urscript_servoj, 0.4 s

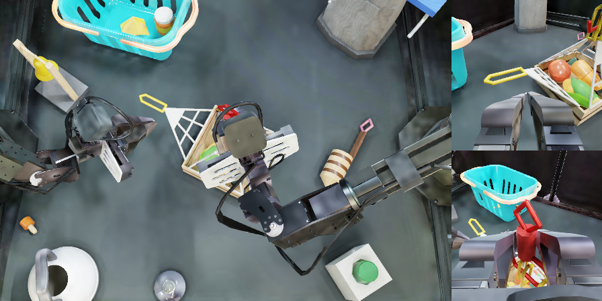R joints 25 18 8 -69 86 111, 8 -25 205, 89 31 -34, 36 -93 9, 18. L joints -21 1 65 114 56 -156, 43 126 88, 51 -79 -35, -84 -55 1, 0. Camera -242 -14 848, 29 0 -96, 0 -100 0
servoj([0.4439, 0.3086, 0.1335, -1.2126, 1.5000, 1.9317]) # right
rq_move(179) # right
servoj([-0.3599, 0.0126, 1.1277, 1.9902, 0.9716, -2.7239]) # left
rq_move(255) # left

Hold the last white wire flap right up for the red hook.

rq_move(255) # right
servoj([-0.2411, 0.1736, 1.0698, 2.1777, 0.9960, -2.8461]) # left
